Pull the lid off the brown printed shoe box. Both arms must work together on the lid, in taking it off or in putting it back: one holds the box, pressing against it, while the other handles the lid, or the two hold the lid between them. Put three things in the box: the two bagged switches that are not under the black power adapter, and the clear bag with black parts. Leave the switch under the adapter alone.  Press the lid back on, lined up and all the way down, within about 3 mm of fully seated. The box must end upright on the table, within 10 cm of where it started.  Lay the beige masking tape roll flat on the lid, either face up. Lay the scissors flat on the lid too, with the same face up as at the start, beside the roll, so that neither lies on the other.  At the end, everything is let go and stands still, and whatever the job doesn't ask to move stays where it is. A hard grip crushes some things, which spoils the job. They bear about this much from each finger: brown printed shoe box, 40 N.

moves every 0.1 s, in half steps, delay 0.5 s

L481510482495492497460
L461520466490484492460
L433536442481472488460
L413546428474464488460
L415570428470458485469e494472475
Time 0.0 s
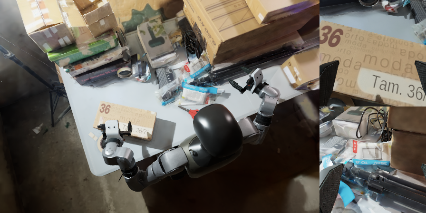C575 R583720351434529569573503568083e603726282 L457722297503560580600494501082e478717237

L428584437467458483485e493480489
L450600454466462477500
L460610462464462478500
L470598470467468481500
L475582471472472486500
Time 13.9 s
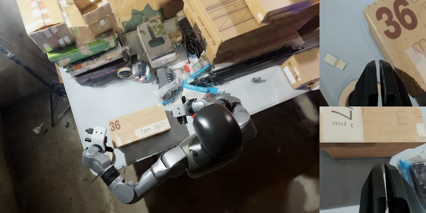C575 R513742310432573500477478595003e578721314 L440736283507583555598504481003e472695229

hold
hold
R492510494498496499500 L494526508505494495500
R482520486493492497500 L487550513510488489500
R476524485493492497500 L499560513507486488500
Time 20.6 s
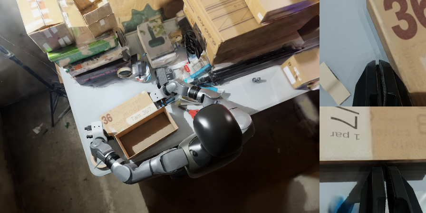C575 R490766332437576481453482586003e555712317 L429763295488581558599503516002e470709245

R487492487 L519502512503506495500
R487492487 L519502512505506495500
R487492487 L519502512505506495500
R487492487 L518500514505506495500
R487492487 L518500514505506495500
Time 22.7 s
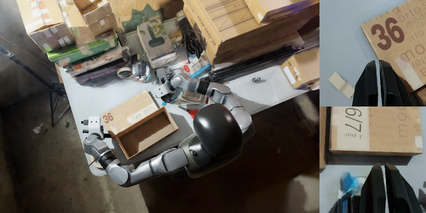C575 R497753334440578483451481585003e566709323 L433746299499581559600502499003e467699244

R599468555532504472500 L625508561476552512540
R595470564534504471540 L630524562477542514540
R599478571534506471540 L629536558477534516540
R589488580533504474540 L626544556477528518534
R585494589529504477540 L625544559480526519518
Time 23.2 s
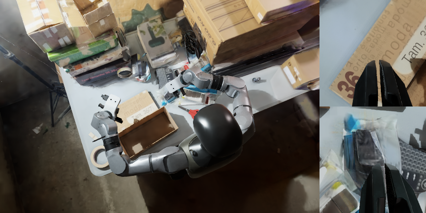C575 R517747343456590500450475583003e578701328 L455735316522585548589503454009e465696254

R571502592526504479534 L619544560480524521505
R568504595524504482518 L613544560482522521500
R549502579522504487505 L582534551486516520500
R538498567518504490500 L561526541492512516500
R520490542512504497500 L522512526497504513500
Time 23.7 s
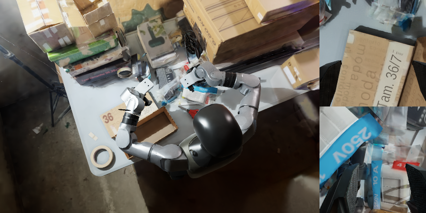C575 R539745357478595523446469578056e588695327 L486739331529592527568500427079e470699276

R506488525508502500500 L506504515500502508500
R499484515505502503500 L494496508504500507500
R499484515 L498494509505502505500
R499484513 L500492508505502505500
R496484511 L498494509503502505500
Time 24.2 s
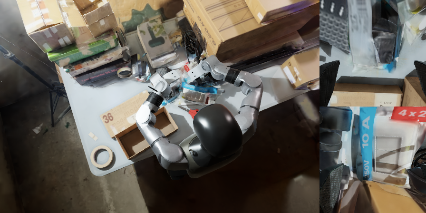C575 R552748372491593535442467574082e590694327 L509747341523597511556496417081e486700295

R498488509 L500494508
R497490507 L499496504
R499494504
hold
hold
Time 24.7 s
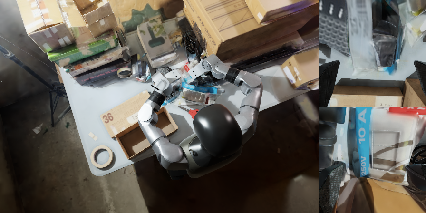C575 R552748373491593536442466574082e590694327 L509747342522597510556496417081e488700297

hold
R494514510 L512502509500496500500
R487530522500500502500 L525504519500490500500
R484542528 L518520516500488500500
R489548525 L507534511500490498500
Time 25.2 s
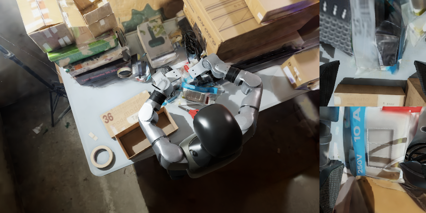C575 R552747374490592537443464574082e589694327 L509747343520597511556498417081e489700297

R498548517 L497550505
R505548511502500500500 L502560500
R507550504 L500558500
R507552503 L500554500
R506536501 L500534500
R506520499 L498516499
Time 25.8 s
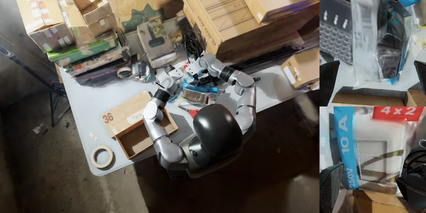C575 R548753378488592537444463574082e584697328 L512750345519597512559498419081e494701299

R505510497499498496460 L500506498500500500460
R505512495499498496460 L501504498500500500460
R503512495499498496460 L501504498500500500460
R503512493499498496460 L501504496498500500460
R503512493499498496460 L501504496498500499460
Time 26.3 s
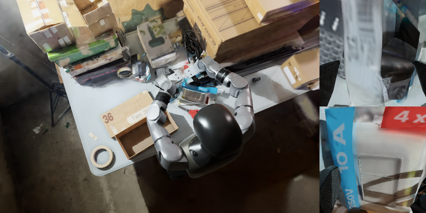C575 R549761380487592538445462574082e580702328 L512760345519597513560498420081e496706298

R502512491499498496460 L501504496498500499460
R504514493 L501504498
R504514493 L500502498
R504514493 L501480498
R504512493 L501458498
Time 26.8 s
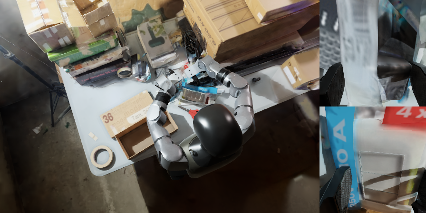C575 R549761380488592538445462574060e580702328 L512760346519597513560499420062e496706298

R504512491 L502424501
R504512491 L504402507
R504512493 L505394505
R504514493 L505396503
R504512493 L504434501
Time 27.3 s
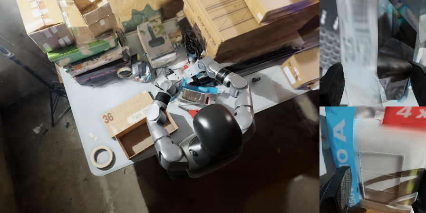C575 R549761380488591539445462574060e580702328 L512759345519597512560498420062e496705298

R503512493 L502470500
R502510491 L501492498
R503510493 L500492500
R504510493 L499492502
R504510493 L499492502
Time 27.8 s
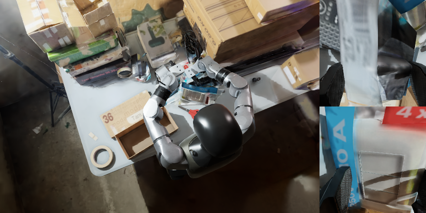C575 R549761380488591539445461574060e580702328 L513740347519597513560499420062e493696300

R502510491 L499494502
R504510493 L499496502
R504510493
R504510493
R504510493
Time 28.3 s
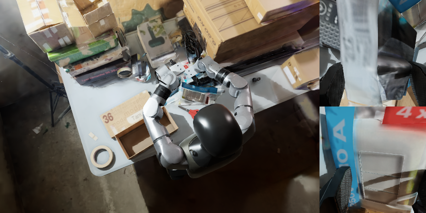C575 R549761380489591539445461574060e580702327 L513738346519597512560498420062e493694300

R504510493
R504510493
R504504491 L485492487507502496490
R503498487 L469484472513504493490
R503490479 L454476453520506489490
R502484475 L457470447525512486490
R500478473498498500460 L443462431531514484490
R497482468496498499460 L434452421537516481490
R495468460494498499470 L428454406535516490490
R494450456494500499475 L434454403533516498490e448484342
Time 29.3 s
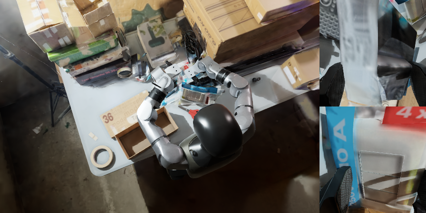C575 R549761379489591539444462574058e581701327 L507736343521596516560500420062e486695295

R493430463499500502477 L450462409525512509490e471468361
R488418468501500504478 L462472418519508512490
R487440480503500503478 L479480435513508511490
R489468490 L475482446511504514490
R492488500 L476480458511504514490
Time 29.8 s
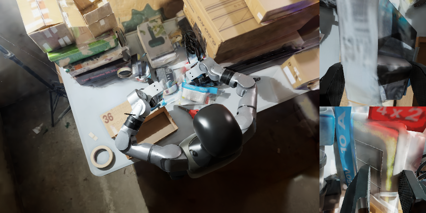C575 R550756375490592538443463574024e586699327 L491732326530591530557508418062e468699273

R495488503 L474482459510502514490
R495488503 L467480454510500518490
R495490503 L458484446511498522490
R497492505 L449486432510498526490
R499496504 L442488421507498531490
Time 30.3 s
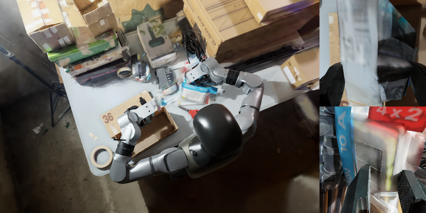C575 R550745368491593537444465575023e590693327 L481730305524591535552518416062e466692245

L453510433495500524490e541496437
L470532450486500511490e520472464
L486560468475502498490
L496578476472498484490
L502590475467498483490
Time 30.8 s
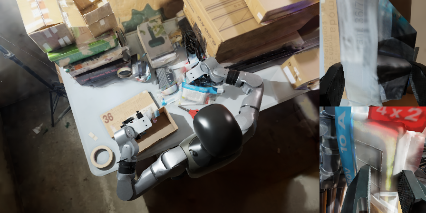C575 R549744368490592537444464574023e590693327 L475729291516591539550526418062e471696231

L506590472471496482490
L508586471476496487490
L506584474479498489490
L506578474481498490490
L506576472481498490490
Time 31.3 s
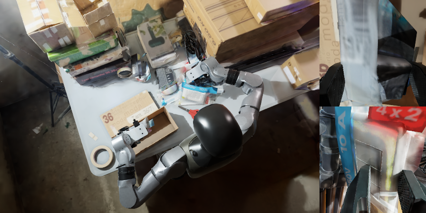C575 R549744369490592538444463574023e590693327 L470737284511595530547521414062e475694225

L505554470484498493490
L504532474489498496490
L503516479491498498490
L501508485
L501508485
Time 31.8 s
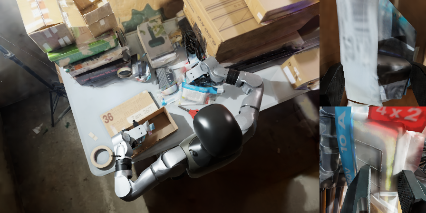C575 R549744369490592538444463574023e590693327 L470754283520597517549505413062e471695232

L501506485
L500504490
L501502496
hold
hold
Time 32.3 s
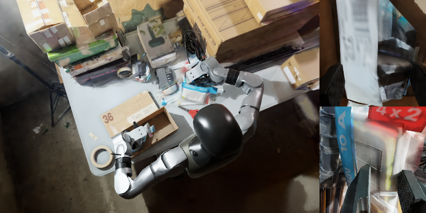C575 R549744369490592538444463574023e590693327 L471759281522597513550500413062e470697233

L500498500500500500514
L500498500500500500513
L500498500500500500511
hold
R483484479492500502490 L500474502505500503500
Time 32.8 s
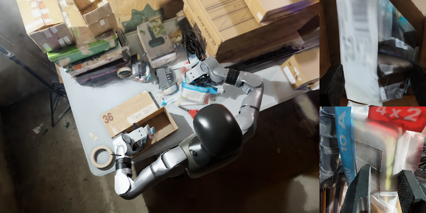C575 R549744369490592538444463574023e590693327 L471759279522597511550498413062e470696233

R464468461486502503490 L499448504510500506500
R444450435477504506490 L499422515516500507500
R434444421470506505490 L496408526521502509500
R433440415466508504490 L495396530530502513500
R434442413466508502490 L495390530535500518500
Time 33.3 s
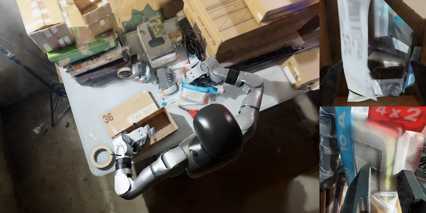C575 R549743369490592537444463574023e589692327 L470759279521597511550499414073e471696232

R436450410463508500490 L487400530537496518500
R433458407463508500490 L480412527533494519500
R434472403459510499490e427464495 L460450524524478505500
R435482398456510498490e425468487 L444478524515466492500
R438498395454510495490 L425504524509454479500e481488523
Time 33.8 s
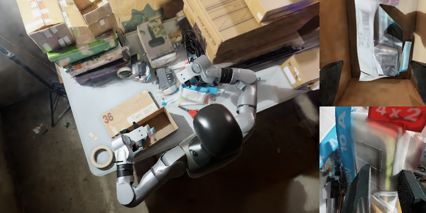C575 R534731355486596523447473580023e580687330 L471743281516596522550512414073e473692227

R438508393453508493490 L417518522506448474500e476484530
R436508396455508494490 L414528520505444470500
R434502396456506496490 L416534518508442471500
R435502398456508496490 L419546513508442471460
R433500399456508496490e431498451 L424554508508442471460
